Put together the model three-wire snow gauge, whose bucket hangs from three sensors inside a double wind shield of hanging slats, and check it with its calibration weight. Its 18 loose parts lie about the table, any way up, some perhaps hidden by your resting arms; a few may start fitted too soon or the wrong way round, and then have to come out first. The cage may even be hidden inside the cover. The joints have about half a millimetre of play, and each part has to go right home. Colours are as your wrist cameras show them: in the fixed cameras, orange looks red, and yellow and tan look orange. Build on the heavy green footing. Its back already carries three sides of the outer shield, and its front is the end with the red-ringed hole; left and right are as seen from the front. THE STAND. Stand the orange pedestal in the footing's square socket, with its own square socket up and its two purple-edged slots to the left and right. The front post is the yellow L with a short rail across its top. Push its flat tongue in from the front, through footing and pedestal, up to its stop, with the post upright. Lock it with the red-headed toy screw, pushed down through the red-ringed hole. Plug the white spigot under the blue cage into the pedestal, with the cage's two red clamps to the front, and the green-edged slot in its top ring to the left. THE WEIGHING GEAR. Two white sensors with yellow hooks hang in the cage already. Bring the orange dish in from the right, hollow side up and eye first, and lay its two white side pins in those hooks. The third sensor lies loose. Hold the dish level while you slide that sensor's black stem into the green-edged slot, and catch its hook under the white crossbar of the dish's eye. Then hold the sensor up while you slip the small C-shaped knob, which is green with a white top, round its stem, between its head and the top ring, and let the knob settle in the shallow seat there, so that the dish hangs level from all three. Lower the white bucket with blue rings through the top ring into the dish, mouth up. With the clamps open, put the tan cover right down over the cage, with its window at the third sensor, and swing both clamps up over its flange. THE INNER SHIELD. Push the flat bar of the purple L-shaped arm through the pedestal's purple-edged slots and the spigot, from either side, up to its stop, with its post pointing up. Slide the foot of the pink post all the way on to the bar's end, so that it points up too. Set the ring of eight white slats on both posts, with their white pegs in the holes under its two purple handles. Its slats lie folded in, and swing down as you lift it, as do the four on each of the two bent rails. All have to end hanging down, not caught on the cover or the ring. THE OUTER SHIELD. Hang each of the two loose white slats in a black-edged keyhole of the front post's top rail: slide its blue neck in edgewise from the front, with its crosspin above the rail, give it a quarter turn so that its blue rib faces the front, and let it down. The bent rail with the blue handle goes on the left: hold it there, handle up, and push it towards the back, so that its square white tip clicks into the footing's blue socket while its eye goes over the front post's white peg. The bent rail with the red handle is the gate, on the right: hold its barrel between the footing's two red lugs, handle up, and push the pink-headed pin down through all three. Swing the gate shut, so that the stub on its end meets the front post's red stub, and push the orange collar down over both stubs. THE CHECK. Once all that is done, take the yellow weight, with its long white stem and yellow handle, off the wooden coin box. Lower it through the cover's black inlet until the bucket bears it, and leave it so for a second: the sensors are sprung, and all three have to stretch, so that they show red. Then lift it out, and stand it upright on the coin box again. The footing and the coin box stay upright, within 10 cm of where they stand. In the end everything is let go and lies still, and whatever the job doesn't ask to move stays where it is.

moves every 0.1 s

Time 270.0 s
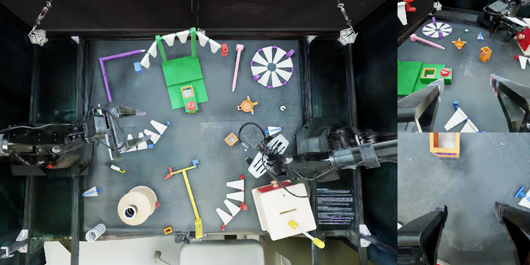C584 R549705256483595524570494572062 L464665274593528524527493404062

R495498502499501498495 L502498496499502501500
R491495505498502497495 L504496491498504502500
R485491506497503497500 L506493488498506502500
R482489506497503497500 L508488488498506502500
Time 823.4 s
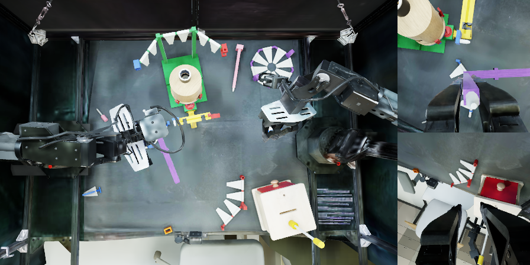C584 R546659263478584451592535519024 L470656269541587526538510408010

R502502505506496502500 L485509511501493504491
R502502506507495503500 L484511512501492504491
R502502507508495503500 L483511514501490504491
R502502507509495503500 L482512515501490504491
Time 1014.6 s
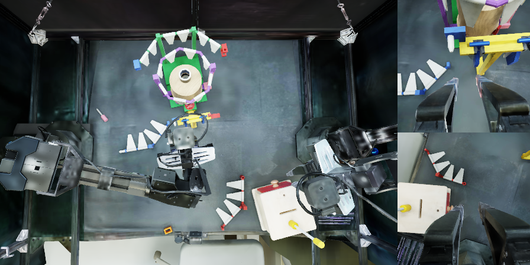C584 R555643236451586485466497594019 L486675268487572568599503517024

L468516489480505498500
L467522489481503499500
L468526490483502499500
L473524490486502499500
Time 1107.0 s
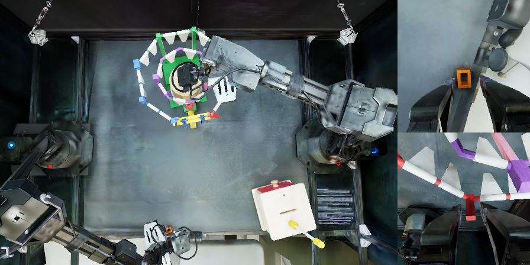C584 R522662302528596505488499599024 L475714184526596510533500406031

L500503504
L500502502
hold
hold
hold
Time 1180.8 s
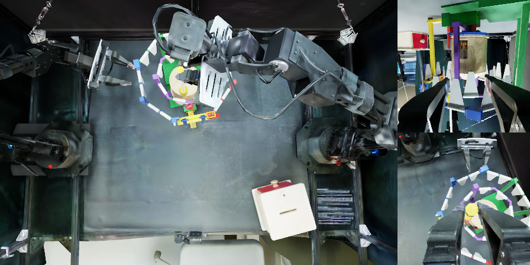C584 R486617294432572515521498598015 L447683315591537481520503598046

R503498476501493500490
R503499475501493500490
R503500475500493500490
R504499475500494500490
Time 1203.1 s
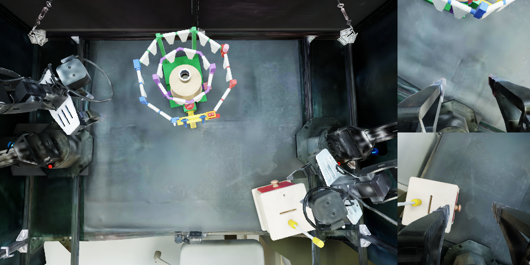C584 R557643230453585479456498590056 L434651284543590512554486417057

L506488505507505498500
L506489504507505498500
L506491504505504498500
L506491504505503498500
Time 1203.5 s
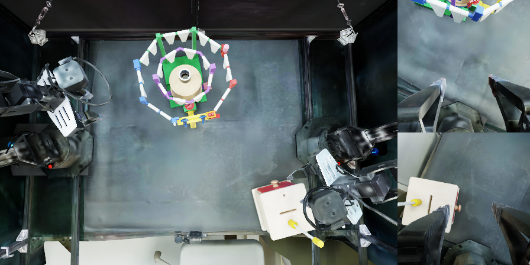C584 R557643230453585479456498590056 L434649284544588515550489414057

L506491504505503498500
L506490503506504498500
L506490504506504498500
L506490504505504498500
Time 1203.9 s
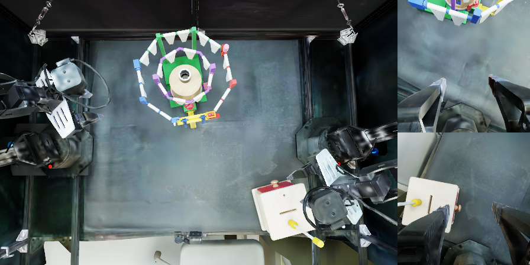C584 R557643230453585479456498590056 L435647284545587517548493412057

L506491504505503498500
L506490504505503498500
L506490503506504498500
L506490503506504498500
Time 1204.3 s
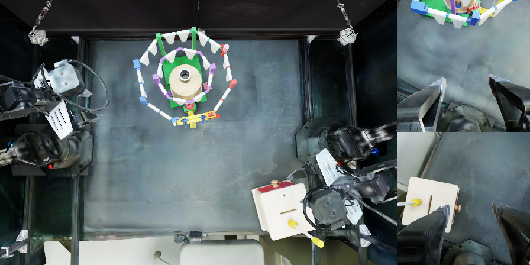C584 R557643230453585479456498590056 L435646284547586519545496411057

L506490504505504498500
L506490504505503498500
L506492504504502498500
L506494503503501498500
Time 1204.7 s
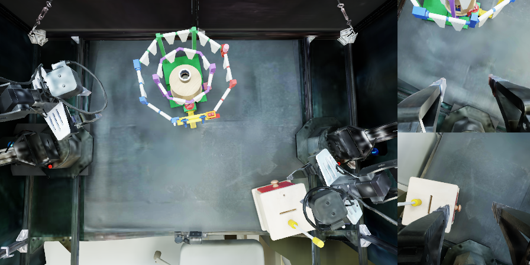C584 R557643230453585479456498590056 L435644284548585521543498410057

L505495503
L506495503
L505496503
L504496502
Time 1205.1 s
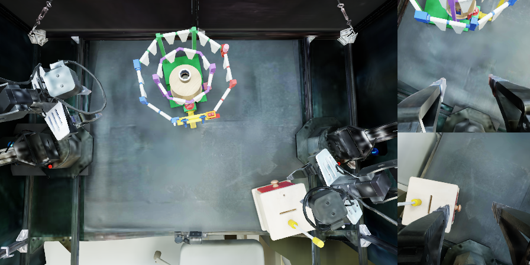C584 R557643230453585479456498590056 L436643284549584522542499409057

L503498502
L502500501
hold
hold
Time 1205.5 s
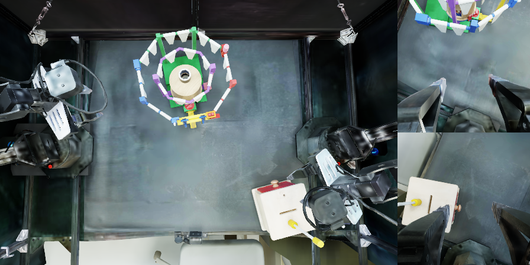C584 R557643230453585479456498590056 L436643285549584522542500409057

hold
hold
hold
hold
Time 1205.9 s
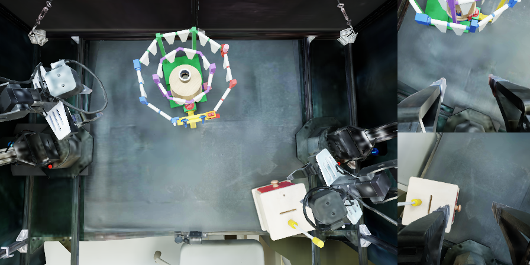C584 R557643230453585479456498590056 L436643285549584522542500409057

hold
hold
hold
hold
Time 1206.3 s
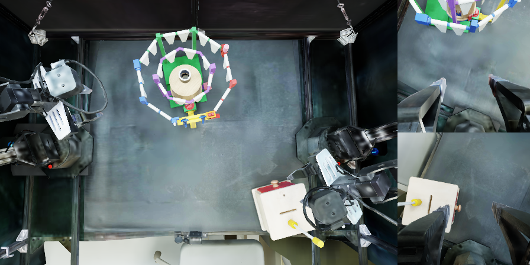C584 R557643230453585479456498590056 L436643285549584522542500409057

hold
hold
hold
hold
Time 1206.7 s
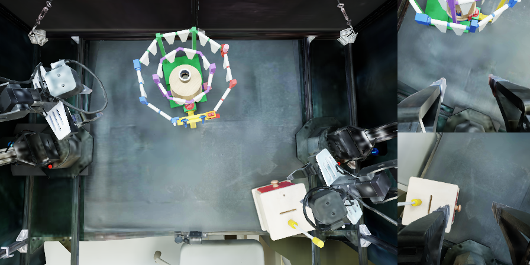C584 R557643230453585479456498590056 L436643285549584522542500409057

done
